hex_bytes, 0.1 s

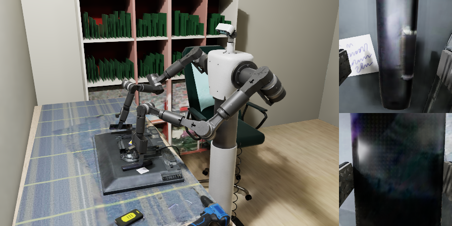R -346 798 1932, -36 93 -5, -10 2 99, 77. L -174 806 1468, -10 99 -6, -43 1 90, 80. Camera 903, 0 34 94, 100 0 0

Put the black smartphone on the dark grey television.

7627AA7EF8107DD7B538E800800800800800800000
